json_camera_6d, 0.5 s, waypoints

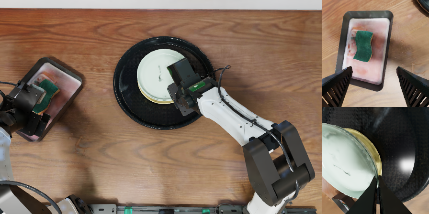R 58 -32 878, -16 -1 99, 47 88 9, 4. L -376 15 803, 4 -18 98, 89 44 4, 85. Camera 885, 0 -33 -94
{"right": {"position": [0.058, -0.032, 0.878], "rotation": [0.870, -0.473, 0.136, 0.465, 0.881, 0.086], "gripper": 0.004}, "left": {"position": [-0.376, 0.015, 0.803], "rotation": [0.445, -0.878, -0.179, 0.895, 0.445, 0.043], "gripper": 0.085}}

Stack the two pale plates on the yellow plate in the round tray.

{"right": {"position": [0.056, -0.036, 0.873], "rotation": [0.874, -0.466, 0.138, 0.455, 0.884, 0.105], "gripper": 0.000}, "left": {"position": [-0.376, 0.015, 0.803], "rotation": [0.446, -0.877, -0.179, 0.894, 0.446, 0.043], "gripper": 0.086}}
